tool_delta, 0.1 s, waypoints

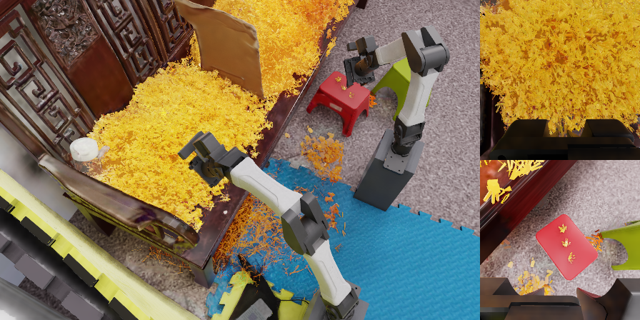R 460 1287 1097, -10 87 48, 98 0 20, 55. L -96 1142 593, -44 83 36, 62 -1 79, 12. Camera 1592, 0 86 50, 100 0 0

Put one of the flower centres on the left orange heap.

R500500500500500499499 L559480506497528506496
